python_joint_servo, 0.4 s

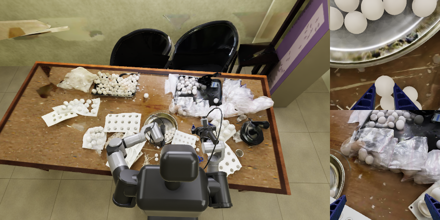R joints -11 -7 -6 -139 -14 86 -93, 442 -212 232, 82 13 -56, 17 -99 2, 103. L joints -57 39 -61 -95 62 86 43, 330 100 49, -1 -3 -100, -32 -95 3, 23. Camera -90 9 1426, 48 3 -88, 1 -100 -2
right.servo_j([-0.190, -0.124, -0.097, -2.427, -0.238, 1.506, -1.629])
right.gripper.move(0.103)
left.servo_j([-1.003, 0.686, -1.062, -1.666, 1.081, 1.500, 0.758])
left.gripper.move(0.023)

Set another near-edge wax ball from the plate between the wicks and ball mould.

left.servo_j([-0.983, 0.703, -1.078, -1.721, 1.055, 1.511, 0.712])
left.gripper.move(0.017)
